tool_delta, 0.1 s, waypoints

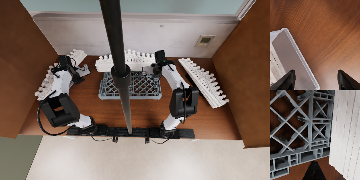R 136 675 544, -15 86 48, -6 -50 87, 0. L -398 672 496, -12 86 49, 53 47 -71, 51. Camera 863, 0 86 50, 100 0 0

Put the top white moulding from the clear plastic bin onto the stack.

R499494494499499502500 L468504492496503490510
